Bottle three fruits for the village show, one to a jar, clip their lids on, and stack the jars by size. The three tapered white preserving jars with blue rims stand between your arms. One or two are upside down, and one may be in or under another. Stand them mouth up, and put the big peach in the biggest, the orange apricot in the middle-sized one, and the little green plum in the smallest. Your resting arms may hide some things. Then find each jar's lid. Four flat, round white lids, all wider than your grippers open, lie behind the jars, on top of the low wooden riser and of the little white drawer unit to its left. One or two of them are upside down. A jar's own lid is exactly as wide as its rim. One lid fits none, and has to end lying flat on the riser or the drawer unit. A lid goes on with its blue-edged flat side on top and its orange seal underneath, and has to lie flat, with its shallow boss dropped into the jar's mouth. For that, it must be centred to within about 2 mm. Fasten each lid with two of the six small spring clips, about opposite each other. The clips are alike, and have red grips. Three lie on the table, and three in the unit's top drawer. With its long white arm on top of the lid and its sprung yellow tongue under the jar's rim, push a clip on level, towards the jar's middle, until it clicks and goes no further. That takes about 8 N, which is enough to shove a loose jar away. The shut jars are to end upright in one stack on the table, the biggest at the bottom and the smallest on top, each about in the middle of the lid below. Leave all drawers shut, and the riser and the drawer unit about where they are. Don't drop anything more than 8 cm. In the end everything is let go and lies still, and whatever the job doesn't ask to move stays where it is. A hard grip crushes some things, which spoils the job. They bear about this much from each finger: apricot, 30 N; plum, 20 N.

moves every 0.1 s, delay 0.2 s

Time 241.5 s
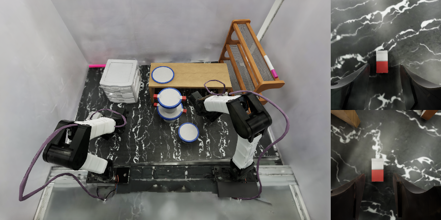C560 R567711364568563538549500413046 L407709339422556529534498594046

R501500503 L499504499
R501500502 L499504499
R500499502 L499504499
R499499501500501501460 L500504499498500499460
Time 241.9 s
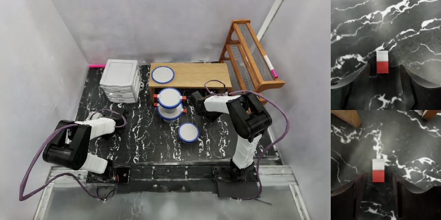C560 R567711364568563538549500413046 L407709339422556529534498594046

R499500501500501501460 L501504499498500499460
R499499501500501501465 L502503499499500499466
R499499501500500501483 L502503499499500499484
R498499500500500501483 L502503499499500499484
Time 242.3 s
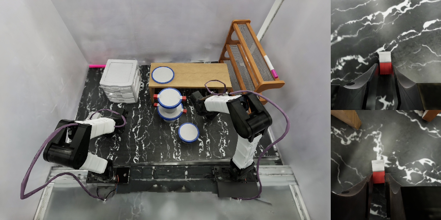C560 R568711364568563538549501413018 L406710339422556528533499594018

R498499501500500501483 L502503499499500499484
R498499501 L502503499
L502503499
L502502499
L502503499
R499499500 L502502499
L502502499
R501492498499500499490 L501496495497500499490
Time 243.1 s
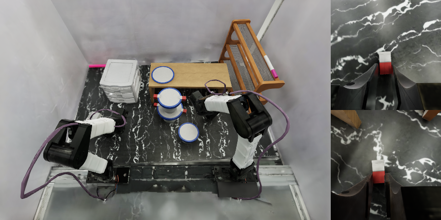C560 R567711364567563538549501413018 L406710339422555528533499594018

R502485495498500499490 L501489492495500499490
R502473491494498499490 L503479493495502498490
R502463489492496499490 L506469494495504497490
R497457480480487502490 L521468497491514493490
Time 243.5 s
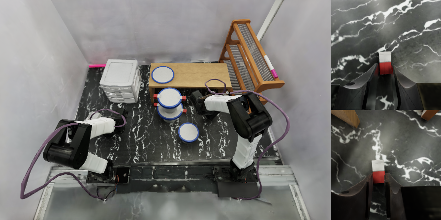C560 R567710364567564536549498413018 L406710338422556527533501594018

R494457470469477504490 L535473496485525488490
R490457465462470506490 L550481493480535485490
R488457464460466508490 L559486491478541482490
R485462468464462509490 L562485493480544482490
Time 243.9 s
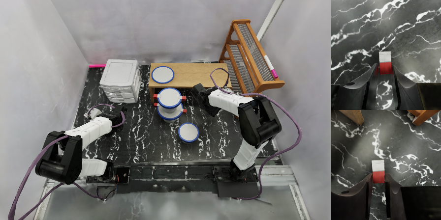C560 R565698361560572534558489419018 L412702337430564532545504589018

R484467470468459510490 L562484495482545483490
R484479472478453511490 L561482496487547485490
R483487477487449514490 L560481496490549486490
R483494476492446516490 L560481496494550486490
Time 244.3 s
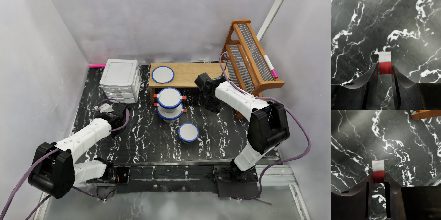C560 R561687355544585527579477443018 L427700336454579540574508567018

R483500474495445518490 L561479497496550485490
R480504476496445518490 L562477499499551485490
R478505477496445519490 L564475503502551485490
R476504480498445520490 L566472506508552484490
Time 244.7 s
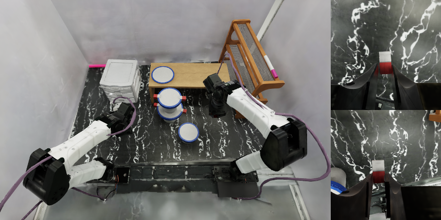C560 R557682345514594530599487493018 L443697332487589543598503522018

R476504480499444521490 L568470507512553483490
R478504478500445521490 L568469506514553482490
R479503476500445521490 L568468504515553481490
R479502475500445521490 L568466504517553481490
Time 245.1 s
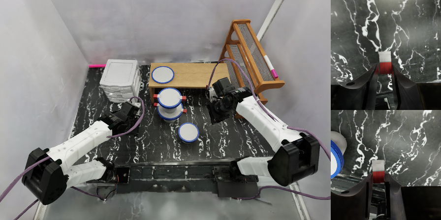C560 R554682338487596526594503534018 L456695330514590541598494481018

R480503473499445521490 L569466503518553480490
R479503477504447522490 L569465503521552479490
R479503481508449524490 L569463503524552477490
R481503487517453526490 L568462501525551476490
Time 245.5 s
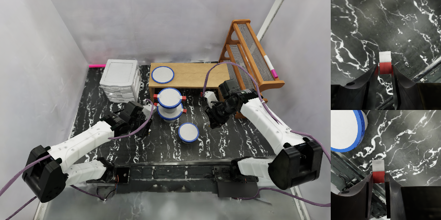C560 R550681331459591511562519576018 L473692328546583532573485434018

R484502491523457529490 L567463498526551475490
R489503492524465528490 L564466499524546477490
R492501495524472527490 L561466501523541478490
R490507499520479522490 L552475503518532481490
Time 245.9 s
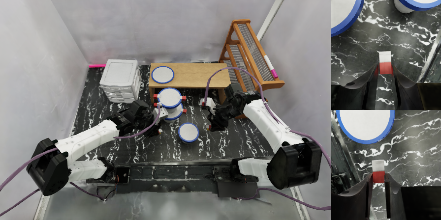C560 R548682328440580501523516596018 L487689327568571517536488407018

R488515500515484517490 L544482502514524483490
R486516498508489513490 L532488500510516487490
R486515498504493510490 L524491498507511490490
R488509500502496508490 L518488498505508491490
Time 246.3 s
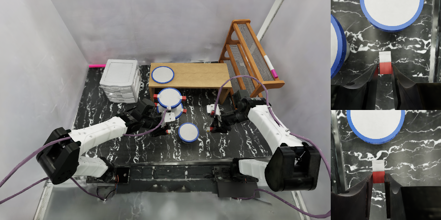C560 R548685327428569501504503600018 L497690327578563505509496401018

R490506499501497507490 L514488497504506492490
R490504499501497507490 L512488496503506493490
R491503498500498506490 L511488496503505493490
R491504498499498506490 L511488496502505493490
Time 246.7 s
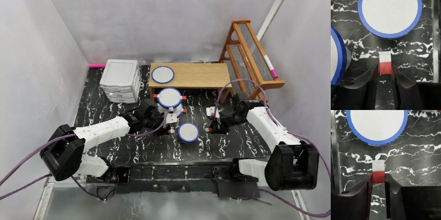C560 R547687327426568501501500600018 L500690328579561504505499400018

R491503497499498506490 L511488496502505493490
R493503498499498505490 L509489496502505494490
R495501499500499504490 L506492497502503496490
R497500500 L503495498501502498490
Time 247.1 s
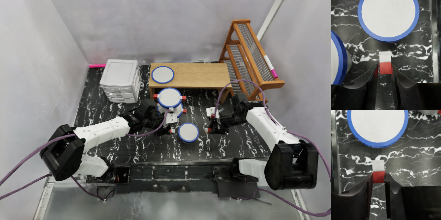C560 R546688327425566501501500600018 L501689327581558502503500400018

R498500500 L501497499
L500497500
L499498501
L499498501
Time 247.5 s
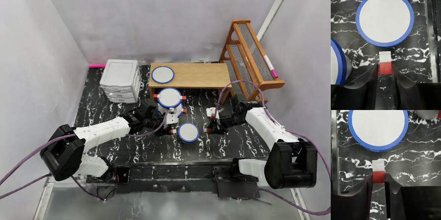C560 R545688327422563500500499600018 L503688326583556500500500400018

L499498501
hold
hold
hold
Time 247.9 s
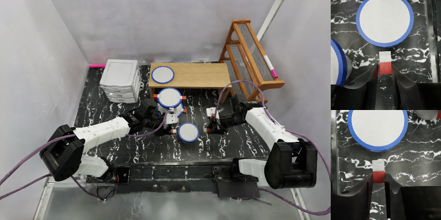C560 R545688327422563501500499600018 L503687326583556501500501400018

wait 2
R498501501 L502501500
R495502504500502500490 L504501501500500500490
R491504504 L506502502
R489506505500503500490 L508504502
R489505504 L509505503
